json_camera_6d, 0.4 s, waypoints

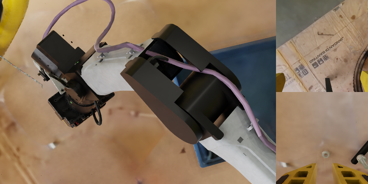R -115 31 1287, -19 26 95, 75 -58 31, 19. L -627 -136 565, -18 -22 96, 98 2 19, 94. Camera 1289, 21 -25 -95
{"right": {"position": [-0.115, 0.031, 1.287], "rotation": [-0.629, -0.774, 0.080, 0.753, -0.579, 0.312], "gripper": 0.019}, "left": {"position": [-0.627, -0.136, 0.565], "rotation": [0.062, -0.975, -0.214, 0.981, 0.020, 0.193], "gripper": 0.094}}

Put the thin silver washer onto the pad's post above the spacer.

{"right": {"position": [-0.114, 0.035, 1.303], "rotation": [-0.621, -0.779, 0.086, 0.759, -0.571, 0.314], "gripper": 0.019}, "left": {"position": [-0.627, -0.136, 0.565], "rotation": [0.061, -0.975, -0.214, 0.981, 0.019, 0.192], "gripper": 0.094}}
